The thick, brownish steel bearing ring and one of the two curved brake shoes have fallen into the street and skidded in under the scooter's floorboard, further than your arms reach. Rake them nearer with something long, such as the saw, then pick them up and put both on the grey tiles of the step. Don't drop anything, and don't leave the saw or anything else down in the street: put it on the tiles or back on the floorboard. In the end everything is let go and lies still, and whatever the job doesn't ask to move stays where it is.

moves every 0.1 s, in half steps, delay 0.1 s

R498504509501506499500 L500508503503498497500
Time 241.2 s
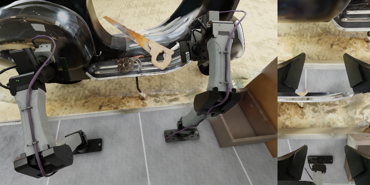C556 R565626378494587549600502508087 L404625361490555583599500512087

R497510519501512499500 L502516507504494496500
R489520536506522500500 L505542513508488488500
R481526548507532501500 L506552517515482484500
R477530555509540502500 L508558521519478479500
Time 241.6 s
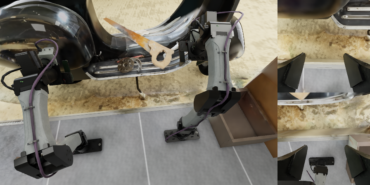C556 R563628381496586550600502504087 L405632361490558581599497514087

R476526559511544502500 L507554525522478479500
R480526558511544502500 L504544531525478479500
R479528556513544501500 L506544529525478479500
R480528555513544501500 L507544531525478479500
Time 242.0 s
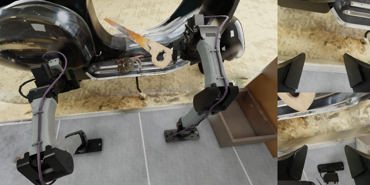C556 R558633388503585553599503489087 L408647362490559580596485523087

R480528552514544502500 L508544529525478479500
R480528552514544502495 L508546529525478479500
R480528549514544502495 L506546529525478479500
R478528551514542502500 L506546529525478479500
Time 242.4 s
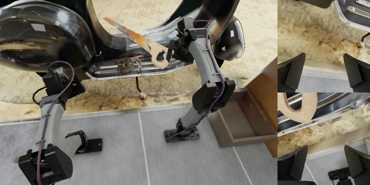C556 R553638394511583555596506472084 L410662363489558581591474531087

R477532546511542502500 L506546532523478478500
R478532545511542502500 L507546536523480478500
R479532541511540502500 L506546538520480478500
R478534539513540501500 L508548542517480478500
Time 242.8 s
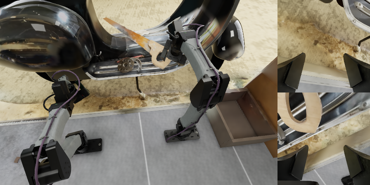C556 R547643400518581556590509458083 L412674364488556582585463538087

R476538541514542502500 L508550548516480477500
R480532536513536501500 L506532546518482481500
R479538541513540501500 L505526556519482482500
R477540544514542502500 L506522568520482481500
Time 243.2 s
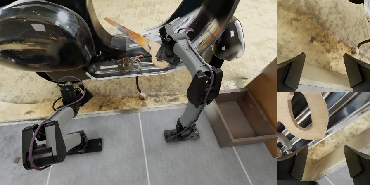C556 R542649406525579556583513445083 L415688367489560579577455545087

R485532535513536501500 L504514558516486485500
R495516523510526498500 L504512566516486485500
R506500514508518497500 L505506580519488485500
R509494508507512495500 L505506575516490488500
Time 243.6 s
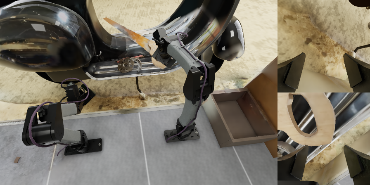C556 R538655410531578554575516435083 L417696373490561578571449549087

R507496507505508494500 L505508575516490488500
R507496507504506496500 L508510575518488486500
R506496505504506496500 L509520568515488487500
R504498504503504497500 L517532553508486485500
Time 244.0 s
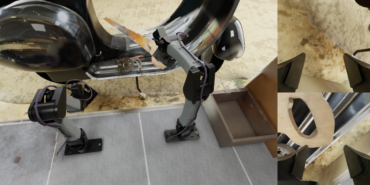C556 R539654410533577555573517433083 L419705379492564577565445553087

R503498503 L520536546506486484500
L525538541505484486500
L519528536505486488500
L519516542507486490500
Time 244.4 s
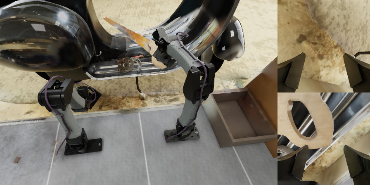C556 R540654411534576555572516432083 L424715381493568573559444558087

L516506550508486491500
L518506552507488493500
L516506542505488494500
L511508532504490496500
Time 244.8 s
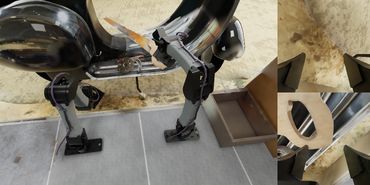C556 R540654411535576555572516432083 L427718385493569572555442560087

L508508527501490496500
L508508527501492496500
L508506527503492497500
L510512522500492497500
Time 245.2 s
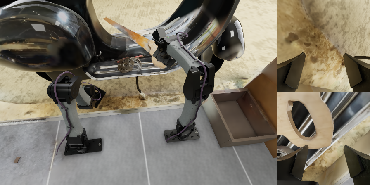C556 R540654411535576555572516432083 L429720388493569572552441561087

L508514518497492497500
L504508517500494497500
L501506511
L497508506
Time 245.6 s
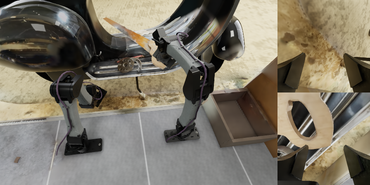C556 R540654411535576555572516432083 L431720390493569572551440562087

L497506506
L497506506
L497506506
L499504507
L499500507
L499498507
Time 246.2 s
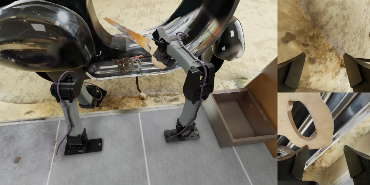C556 R540654411535576555572516432083 L431722390492570571550441563087

hold
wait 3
R505514513497500500500
R511528524
R516540530494500500500
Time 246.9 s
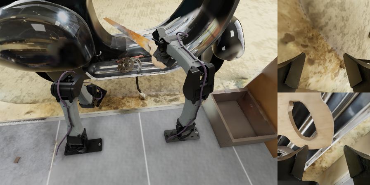C556 R540654411534576555572517432083 L430721391492569572549440563087

R517542529492498500500
R519538523492498500500
R513524515493498502500
R509518514
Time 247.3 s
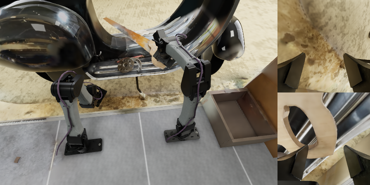C556 R541660415535577553572514432083 L430721391492569572549440563087

R508514512
R510518512
R512520514
R513522512494498500500
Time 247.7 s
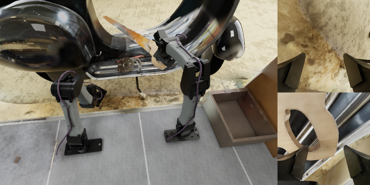C556 R542662417534578553572515432083 L430721391492569572549440563087

R513524512493498502500
R512520508493498502500
R509512505
R506506503
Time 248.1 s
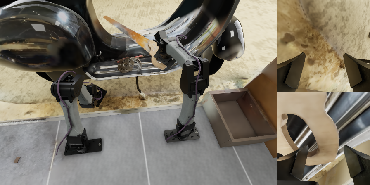C556 R543664419534579552572514432083 L430721391492569572549440563087

R504504501
R506506500
R506506500
R506506500
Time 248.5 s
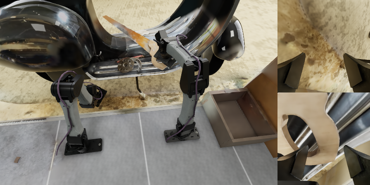C556 R543664419533579551572514432083 L430721391492569572549440563087

R503504500
hold
hold
hold
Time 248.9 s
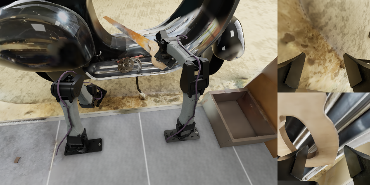C556 R543665419533580551572513432083 L430721391492569572549440563087

hold
hold
hold
R503504500503500500480
R504508501503500500480
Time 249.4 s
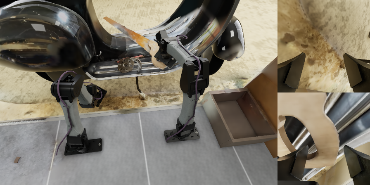C556 R543665419533579551572513432079 L430721391492569572549440563087

R504510501503500500460
R505512494500500500460
R505510491499500499460
R497510486497496497460
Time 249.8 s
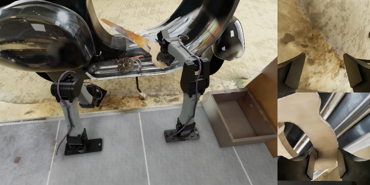C556 R545665421533578552571516431045 L430721391492569572549440563087

R497510486497498497460
R497510486497498497460
R499492483499498501490
R502476480500498503490
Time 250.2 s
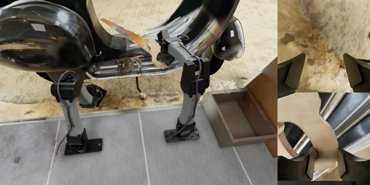C556 R545665421533578553571516431045 L430721391492569572549440563087

R505458477502498507490
R507442474505500510490
R510428471506500514490
R506414476511500515490
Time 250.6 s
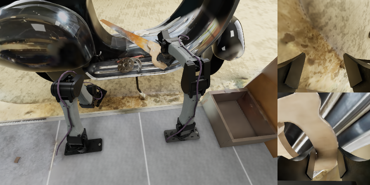C556 R545665419532579551572515432045 L430721391492569572549440563087

R505418488516502515490
R502422504522504515490
R496426516525504514490
R494428522526506516490
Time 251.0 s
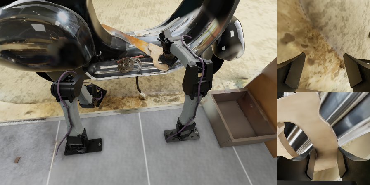C556 R547663414532582547573511432045 L430721391492569572549440563087

R494428522526506516490
R494428522528506514490
R494430524528506514490
R491438527526506513490
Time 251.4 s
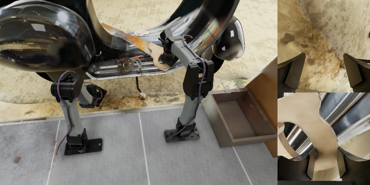C556 R547661413531582548573512432045 L430721391492569572549440563087

R490456529520506510490
R491476527515504508490
R494494519509502505490
R498502511
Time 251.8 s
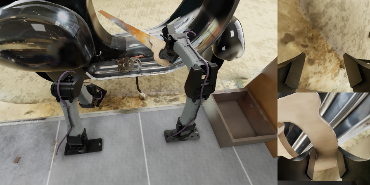C556 R547654416528579555571522433045 L430721391492569572549440563087

R499506507
R500506503
R500506503
R501508501
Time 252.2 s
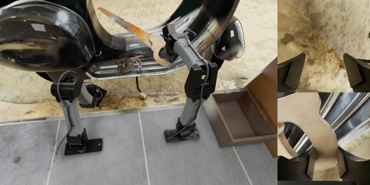C556 R546653417527578556570524433045 L430721391492569572549440563087

R501508499
R501508499
R501508499
R501508499
R501508499
R500508497
R500508497
R501508499
R500508497
R509502490496504496490
R520496481494506495490
R538482461493510493490
R555470442490514491490
R559464435488516489490
R562448424491514489490
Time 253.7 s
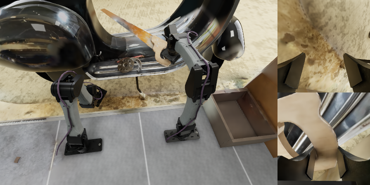C556 R550653415530579553568521430045 L430721391492569572549440563087

R561440418492512488490
R564434412492510488490
R553446427492508488490
R553450421490504488490
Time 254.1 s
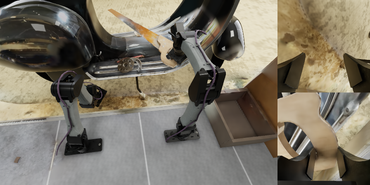C556 R558647406534580549564518426045 L430721391492569572549440563087

R551452417485498489490
R557448408485496489490
R558444404485490492490
R555442401486484495490
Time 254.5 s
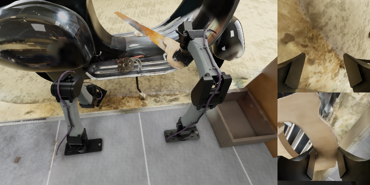C556 R566642397538581545563513423045 L430721391492569572549440563087

R548448406486480498490
R547458410484474499490
R547466413483470501490
R543472420482468502490
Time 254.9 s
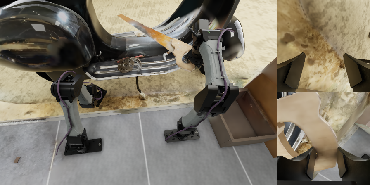C556 R577636386538582543565509425045 L430721391492569572549440563087

R543478420482462502490
R542482422482458505490
R531486431483460506490
R529490432483456506490
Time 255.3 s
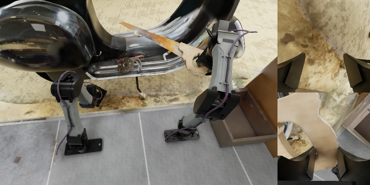C556 R589634377535584541571505429045 L430721391492569572549440563087

R527494435483454509490
R514496443485456511490
R516500441485456513490
R516506441482452516490
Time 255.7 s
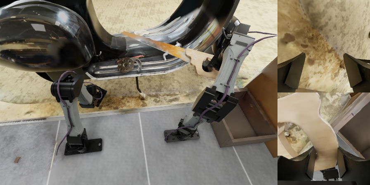C556 R600634369532586540577501437045 L430721391492569572549440563087

R507510447484456518490
R512520448481456518490
R512528448480452522490
R505530453480454525490
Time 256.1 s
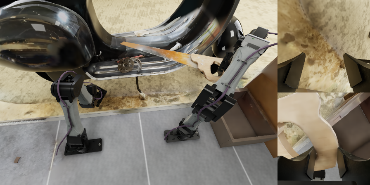C556 R610633362530586541584497446045 L430721391492569572549440563087

R510528450480456522490
R509528451480456519490
R512530448478456521490
R519534450474462517490
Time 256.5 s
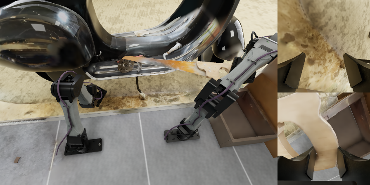C556 R622635356528588538589491456045 L430721391492569572549440563087

R522536455471464514490
R523538456469468510490
R512532463472472510490
R524532468468482503490
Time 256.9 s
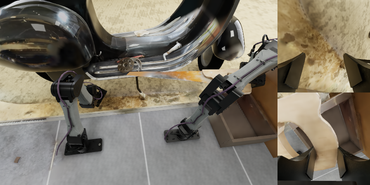C556 R633638351529590533592483466045 L430721391492569572549440563087

R536534479464490497490
R536534481466496496490
R541538497466508493490
R542540511466518490490
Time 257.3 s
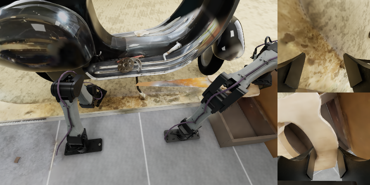C556 R643639349539589525590470467045 L430721391492569572549440563087

R519536512472516498490
R504540528477526501490
R492540536480536501490
R483534531483530504490
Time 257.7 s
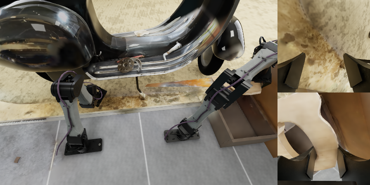C556 R651643355549586514582459461045 L430721391492569572549440563087

R463542534485528508490
R447548528484526512490
R435552533482526514490
R443544521484518515490
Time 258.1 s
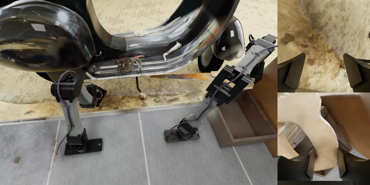C556 R649647364553584507575457449045 L430721391492569572549440563087

R437548516484516518490
R431550510482516519490
R424556512480516519490
R417572517478516524490
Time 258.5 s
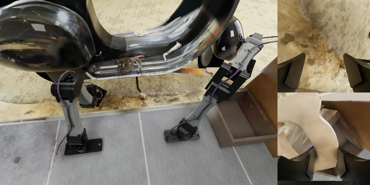C556 R643652373553585506570460441045 L430721391492569572549440563087

R413582518480514525490
R417580508480514525490
R418584504481512526490
R424588506486512525490
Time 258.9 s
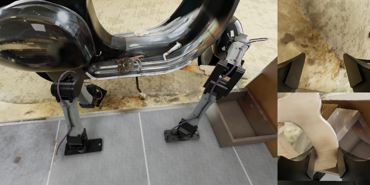C556 R635660381549587504568465435045 L430721391492569572549440563087

R429586506487510523490
R431592507490510526490
R431596510493510526490
R434592507494508527490
